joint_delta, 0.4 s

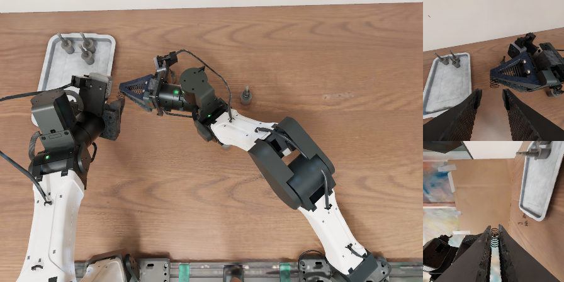R joints 42 137 89 49 -37 91, 405 242 172, 20 98 0, 0 0 -100, 14. L joints 12 71 47 -16 23 18, 363 263 196, 78 -23 -58, -29 -96 -1, 31. Camera 24 24 895, 33 3 -94, -1 -100 -3

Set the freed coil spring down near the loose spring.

R500501518489504498494 L497495486495489492499
